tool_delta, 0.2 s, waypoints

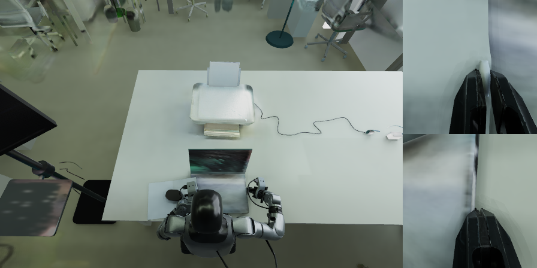R 270 1192 326, -48 73 48, 85 51 7, 0. L -41 1171 309, 9 77 63, 97 -20 11, 9. Camera 1204, -1 86 51, 100 1 0

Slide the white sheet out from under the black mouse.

R484486508505497504500 L500500500500500500491
